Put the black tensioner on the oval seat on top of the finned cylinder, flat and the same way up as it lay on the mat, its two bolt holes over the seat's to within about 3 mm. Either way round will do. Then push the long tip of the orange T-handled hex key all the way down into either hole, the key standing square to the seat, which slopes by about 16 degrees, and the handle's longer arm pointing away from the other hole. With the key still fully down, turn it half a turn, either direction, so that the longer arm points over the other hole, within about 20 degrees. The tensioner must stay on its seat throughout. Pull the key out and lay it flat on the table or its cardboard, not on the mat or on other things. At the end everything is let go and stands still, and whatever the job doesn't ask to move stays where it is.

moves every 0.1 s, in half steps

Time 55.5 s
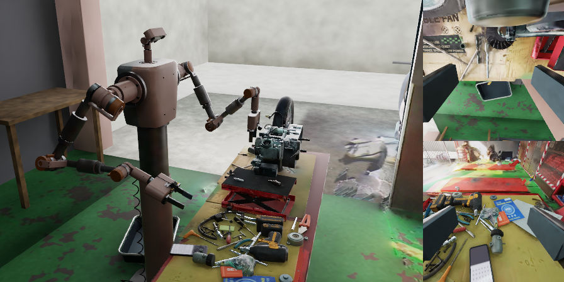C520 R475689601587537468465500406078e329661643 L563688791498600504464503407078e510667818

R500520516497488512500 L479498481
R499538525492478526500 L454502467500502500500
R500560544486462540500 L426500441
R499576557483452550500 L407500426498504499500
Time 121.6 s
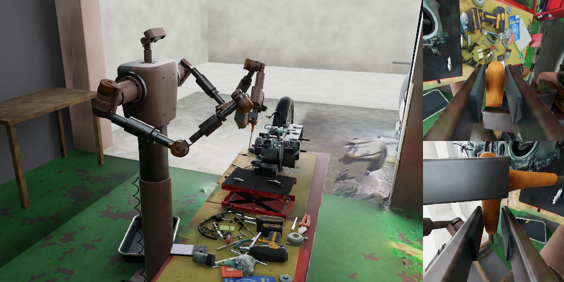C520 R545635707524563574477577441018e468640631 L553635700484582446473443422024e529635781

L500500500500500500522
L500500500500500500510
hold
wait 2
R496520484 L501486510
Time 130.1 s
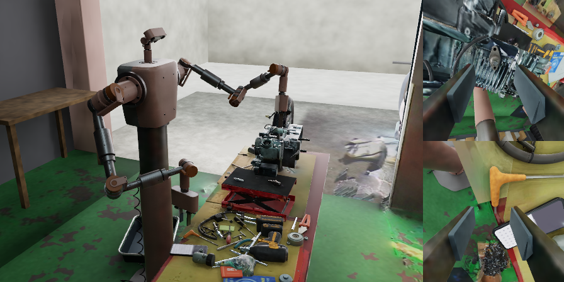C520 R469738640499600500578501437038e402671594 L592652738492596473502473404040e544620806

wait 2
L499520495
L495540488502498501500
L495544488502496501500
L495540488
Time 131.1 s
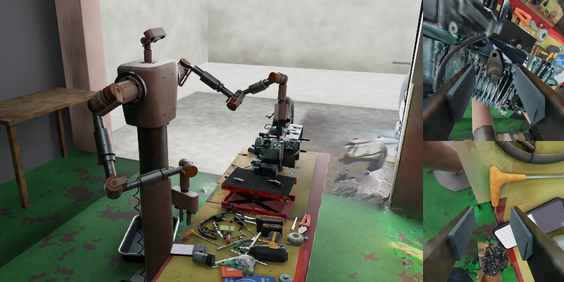C520 R469738640499600500578501437038e402671594 L591662735492596473503473404040e542625805

Le497506494
hold
hold
hold
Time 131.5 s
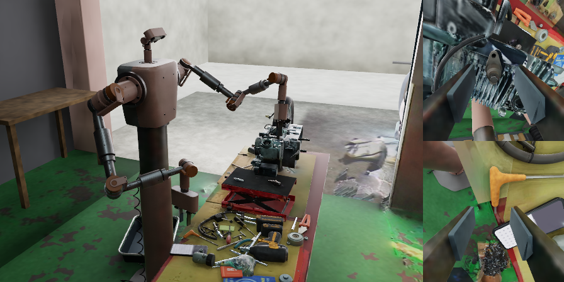C520 R469738640499600500578501437038e402671594 L591663735492596473504473404040e542626804

hold
L500510500500498500487
L498518499500498500487
L498514499502498501477
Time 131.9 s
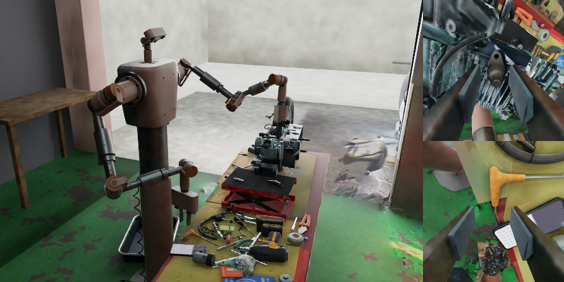C520 R469738640499600500578501437038e402671594 L591665735492596473504474404023e541627805

L498506499500498500481
L498500499500500500492
L500500500500500500494
L500500500500500500495
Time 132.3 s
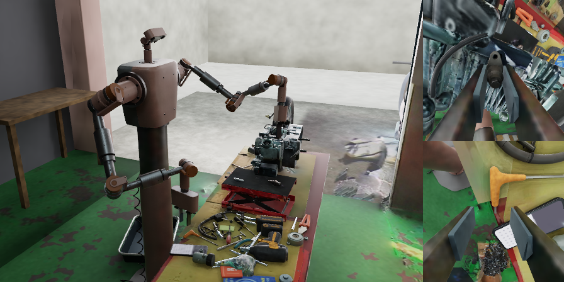C520 R469738640499600500578501437038e402671594 L591665735492596473505474404016e541627805

L500500500500500500495
L500500500500500500504
hold
hold
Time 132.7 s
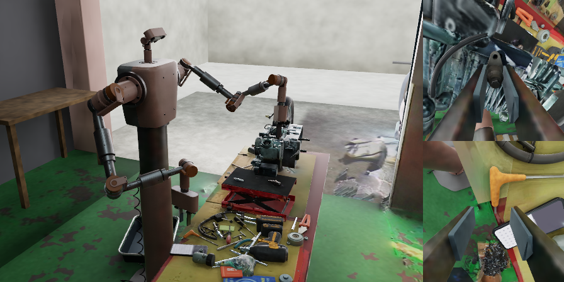C520 R469738640499600500578501437038e402671594 L591665735492596473505474404016e541627805

hold
L500498496498514496500
L501496491498528492500
L501498494499518495500
hold
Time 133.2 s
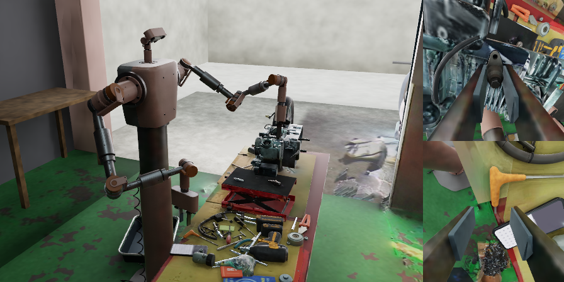C520 R469738640499600500578501437038e402671594 L591665734493596473492473404016e542626805

hold
hold
L500500500500500500519
L500500500500500500519
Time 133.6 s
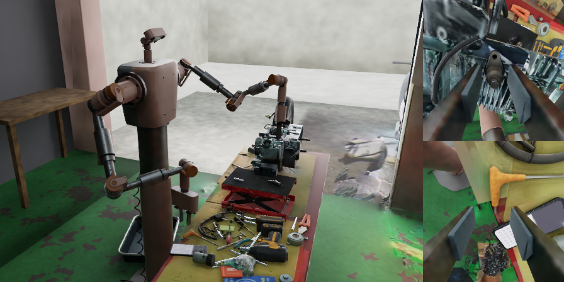C520 R469738640499600500578501437038e402671594 L591665734493596473492473404031e542626805

L500500500500500500507
hold
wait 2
L501476505
L503454511
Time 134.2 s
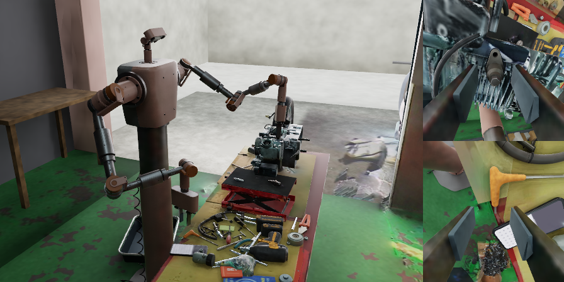C520 R469738640499600500578501437038e402671594 L591665734492596474492473404035e542626805

L505442515500500500508
L507438516500500500508
L506452513
L504466509
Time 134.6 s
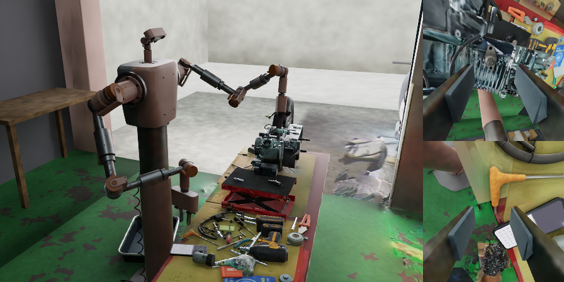C520 R469738640499600500578501437038e402671594 L591652736492596473491473404042e544620804

L501484505e499496490
L501494503e496504491
hold
hold
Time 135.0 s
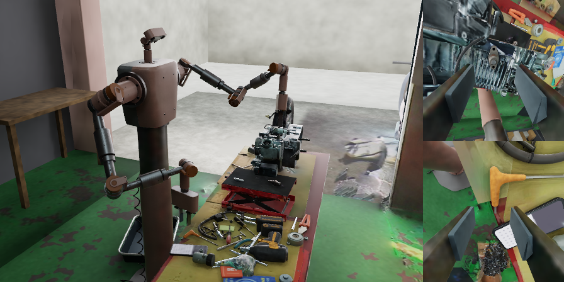C520 R469738640499600500578501437038e402671594 L592651738492596473492473404042e544620804

hold
hold
hold
hold
